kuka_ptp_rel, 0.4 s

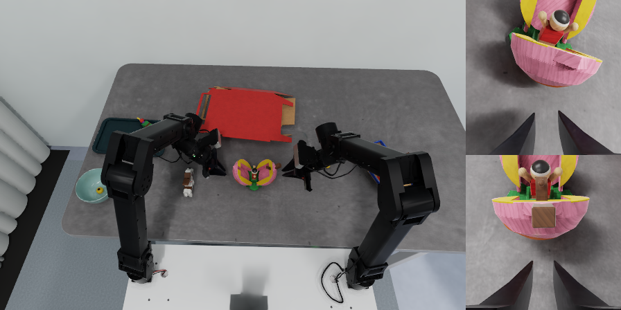R joints 12 102 60 -34 -43 -72, 311 -121 51, 2 70 -71, 100 -2 1, 16. L joints -16 113 76 -51 45 60, 311 89 48, -19 -68 -71, -93 -11 35, 17. Camera -137 34 872, 53 2 -85, 3 -100 -1

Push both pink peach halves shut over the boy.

R: PTP_REL {A1 1.05, A2 0.07, A3 0.07, A4 0.99, A5 0.27, A6 1.37}
R: GRIP(14.4)
L: PTP_REL {A1 -1.03, A2 -0.02, A3 -0.04, A4 1.15, A5 -0.06, A6 -1.60}
L: GRIP(16.5)
